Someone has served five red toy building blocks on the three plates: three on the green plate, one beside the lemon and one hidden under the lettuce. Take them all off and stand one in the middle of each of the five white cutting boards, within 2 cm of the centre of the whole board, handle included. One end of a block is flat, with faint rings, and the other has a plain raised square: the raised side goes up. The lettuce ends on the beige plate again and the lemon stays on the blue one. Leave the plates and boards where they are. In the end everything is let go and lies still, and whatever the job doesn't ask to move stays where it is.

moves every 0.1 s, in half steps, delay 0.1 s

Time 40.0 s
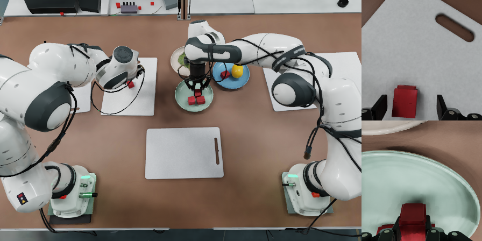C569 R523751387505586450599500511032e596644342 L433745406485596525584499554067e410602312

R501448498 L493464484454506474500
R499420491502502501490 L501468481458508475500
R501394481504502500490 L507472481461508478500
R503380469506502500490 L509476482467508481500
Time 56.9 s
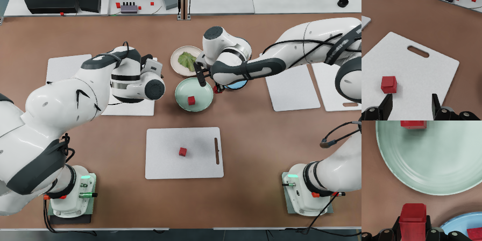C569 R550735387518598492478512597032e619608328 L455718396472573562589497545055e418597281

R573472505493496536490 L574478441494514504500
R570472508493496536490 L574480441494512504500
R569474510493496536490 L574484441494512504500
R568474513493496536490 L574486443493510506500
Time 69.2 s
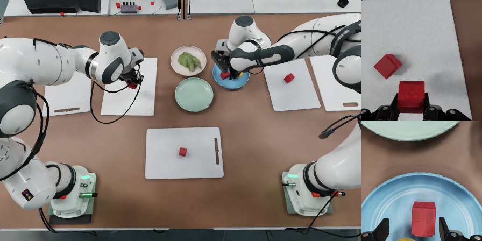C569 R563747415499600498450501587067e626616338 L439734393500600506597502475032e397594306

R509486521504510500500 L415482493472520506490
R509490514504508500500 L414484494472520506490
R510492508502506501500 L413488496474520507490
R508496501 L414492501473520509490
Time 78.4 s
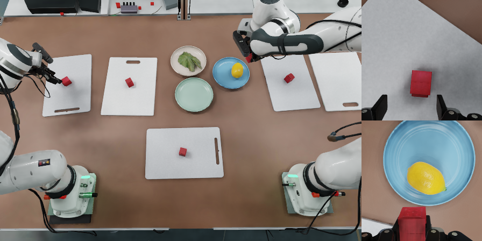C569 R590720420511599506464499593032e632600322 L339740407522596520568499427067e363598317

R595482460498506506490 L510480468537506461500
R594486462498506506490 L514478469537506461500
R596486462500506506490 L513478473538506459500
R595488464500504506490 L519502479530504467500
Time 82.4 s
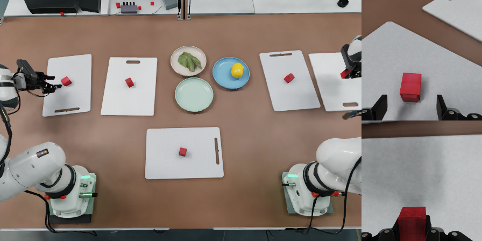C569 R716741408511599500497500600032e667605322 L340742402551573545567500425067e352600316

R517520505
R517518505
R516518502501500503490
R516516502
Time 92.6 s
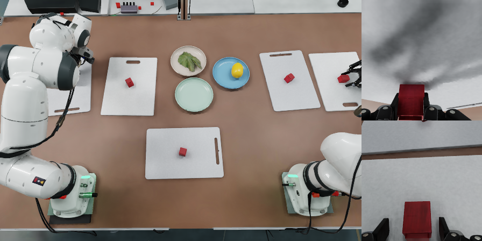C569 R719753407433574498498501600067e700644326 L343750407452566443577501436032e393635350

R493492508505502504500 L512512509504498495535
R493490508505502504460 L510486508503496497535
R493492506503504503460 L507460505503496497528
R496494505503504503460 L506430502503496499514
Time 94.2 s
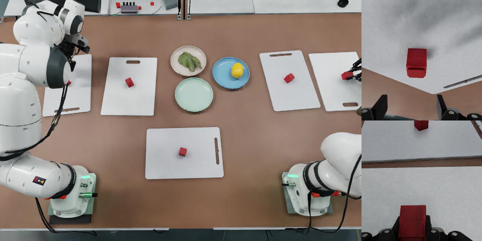C569 R719745409435576502499497600032e698636324 L345733409454569444578501438067e391626346

R498494495493512463490 L501486492
R497500492493514452490 L500492496
R494500487489512446490
R497500480486510441490
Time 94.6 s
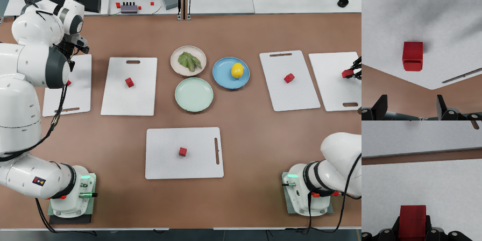C569 R719744411447585507505495600032e693626322 L345731408454568443578500437067e391625345

R502498477485510438490 L499504504
R506498479485510438490 L499504504
R507496481487510439490 L500504506
R510496485486510441490 L498504506
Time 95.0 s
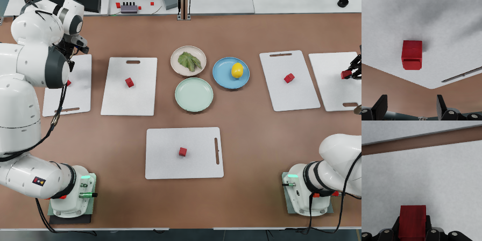C569 R718745410473596506510497599032e683615322 L345731407454568443578500437067e391624344

R511496489486512441490 L498504506
R511494494486512441490 L498504506
R511492498488512442490 L498504506
R512490502488510442490 L498504506
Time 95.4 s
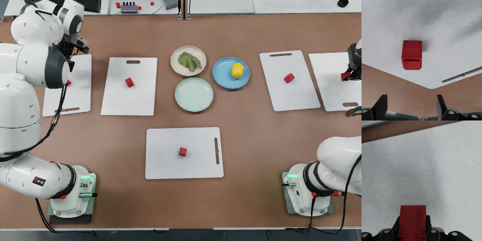C569 R719746407500600501516499599032e672610324 L345731407454568443578500437067e391624344

R511490504488510442490 L500504506
R512488507488510442490 L500504506
R513488510488510442490 L500504506
R516486513488510442490 L500504506
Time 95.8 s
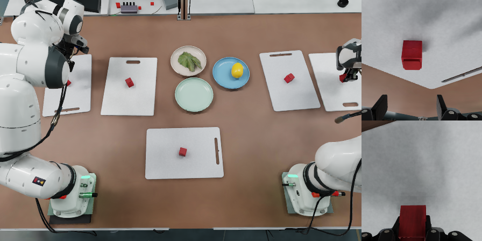C569 R719747406526596493522501598032e662608328 L345731407454568443578500437067e391624344

R518488514486510441490 L500504506
R521492517485510440490 L499504504
R524496520483508438490
R530496529483508438490
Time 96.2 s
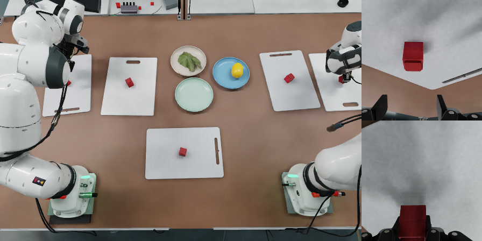C569 R717746404547587485528501596032e653609332 L345731408454568443578500437067e391625345

R533494536483508438490
R535490544489504451490
R533488547493500463490
R534484545498496473490
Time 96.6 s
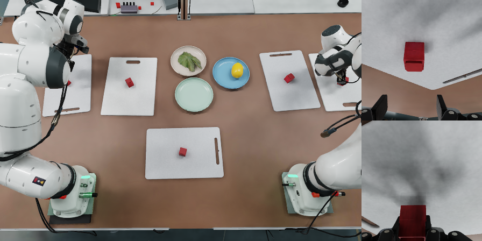C569 R717748402562575476534503594032e645614338 L344732408454568443578500437067e391625345

R535478542500496478490
R532476538501496481490
R529476537501496481490
R520482536501496486490
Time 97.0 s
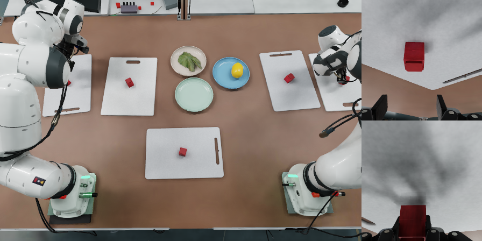C569 R719747403565572475534502594032e644617340 L344732408454568443578500437067e391625345

R510490530500496489490
R505498519500498494490
R503500510
hold
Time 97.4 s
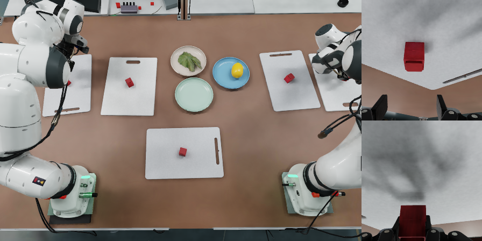C569 R721745408570568476532500595032e643619342 L344732408454568443578500437067e391625345

R501498496
R500496494
R498498495
R498498495
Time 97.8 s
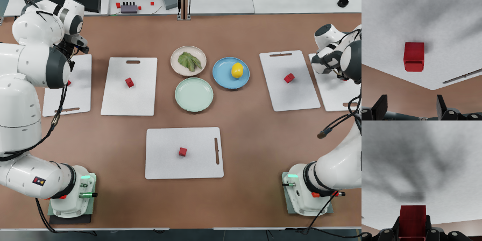C569 R721745408570567476532500595032e643620343 L344732408454568443578500437067e391625345

R497498497
R497498497
R497498497
R497498497
R497498497
R497498497
R497498497
R497498497
R496500494
R496500494
R495502496
hold
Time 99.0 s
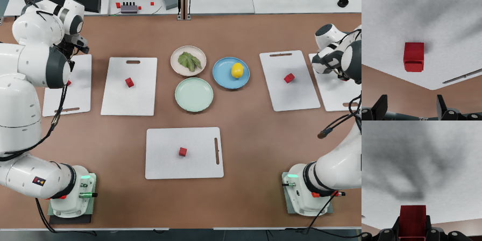C569 R721745407570567476533500595032e643619342 L344732408454568443578500437067e391625345

hold
hold
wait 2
R503510503
R504520506
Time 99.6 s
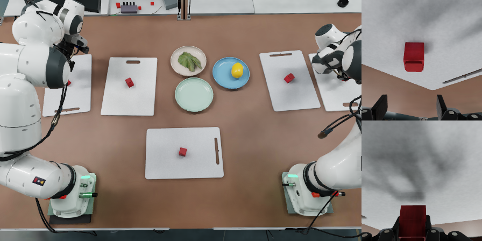C569 R721745407569568476533500595032e643619342 L344732408454568443578500437067e391625345

R504530506
R506540507
R508540507
R508538507
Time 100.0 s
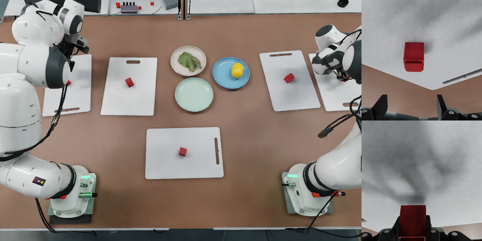C569 R720747407569569477532500595032e643619342 L345732408454568443578500437067e391625345

R509532510
R508524512
R508520514
R509518514
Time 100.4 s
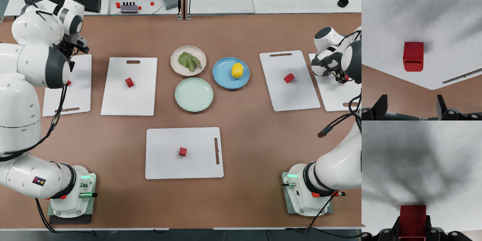C569 R720749406568569476532501595032e644620343 L345732408454568443578500437067e391625345

R509518514
R509518514
R509516514501502496535
R508514514501500496535
R506490511501500496535
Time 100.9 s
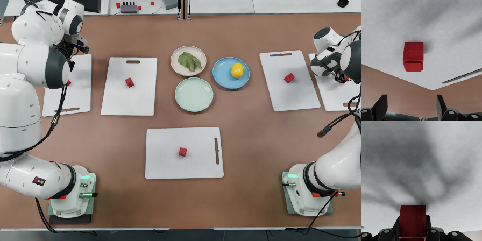C569 R721750407569569476532501595035e644621344 L345732408454568443578500437067e391625345

R506464507499500497528
R505426504499500497515
R505394498
R501380492
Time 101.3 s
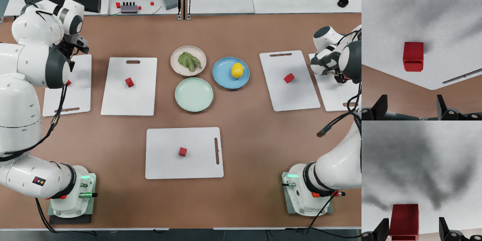C569 R722749410570568477532499595067e644621344 L345732408454568443578500437067e391625345

R495374485
R491404479
R489436474
R484464468494498504500
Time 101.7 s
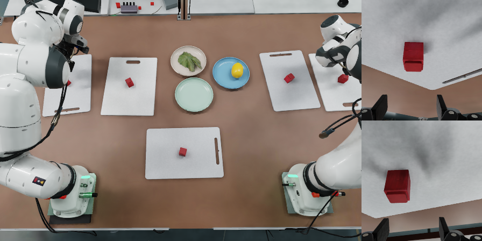C569 R724735412570567478533497595067e644616340 L345732408454568443578500437067e391625345

R485480466492498503500
R484482468492498503500
R486480471495498502500
R486478475
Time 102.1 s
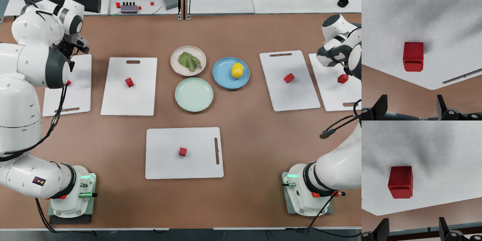C569 R723734411570568477532498595067e644615339 L345732408454568443578500437067e391625345

R489480483
R494484489
R498492495
hold
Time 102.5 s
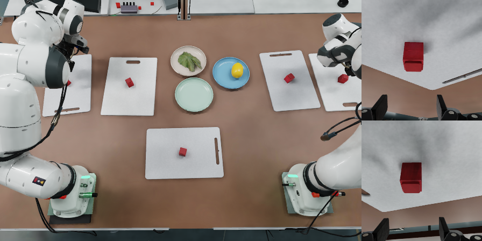C569 R721731408570568477532500595067e643612336 L345732408454568443578500437067e391625345

R503506503
R504506506
R504506506
R503506508
R503506508
R503506508
R503506508
R503506508
R503506508
R503504508
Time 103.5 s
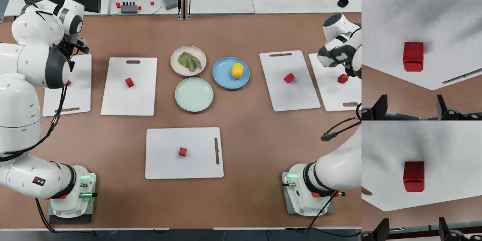C569 R721731407569568477532500595067e643611336 L345732408454568443578500437067e391625345

R503502508
R502500505
hold
hold
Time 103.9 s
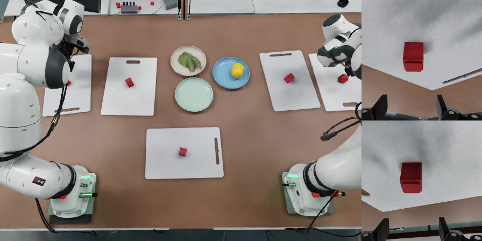C569 R721732408570568477531500595067e643612336 L345732408454568443578500437067e391625345

hold
hold
hold
hold
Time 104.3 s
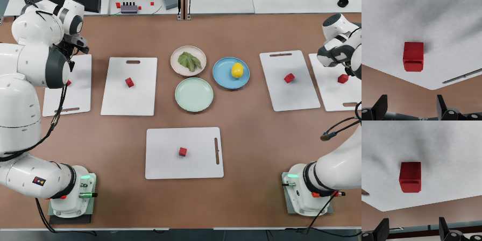C569 R722732409570568477532500595067e643612336 L345732408454568443578500437067e391625345

hold
hold
hold
hold
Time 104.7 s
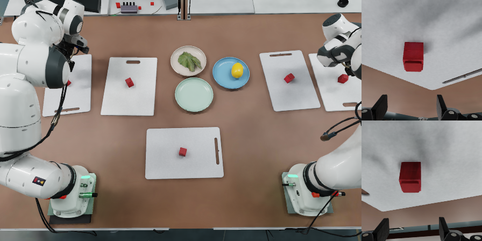C569 R722732409570568477532500595067e643612336 L345732408454568443578500437067e391625345

hold
hold
hold
hold
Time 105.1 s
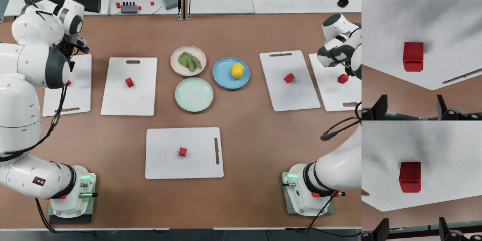C569 R722732409570568477532500595067e643612336 L345732408454568443578500437067e391625345

done
